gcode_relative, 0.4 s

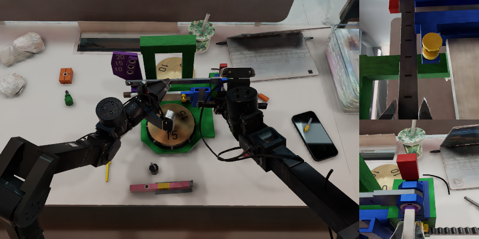R 473 -84 202, 86 19 -47, 15 -98 -11, 9. L 478 76 199, 80 -60 -1, 0 1 -100, 18. Camera 17 -5 862, 48 4 -88, 11 -99 1

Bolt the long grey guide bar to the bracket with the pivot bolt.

T1 G91 G1 X0.3 Y-1.0 Z-1.1 A28.2 B4.2 C1.3 S5.0
T2 G91 G1 X0.0 Y0.0 Z0.0 A0.0 B0.0 C0.0 S2.6
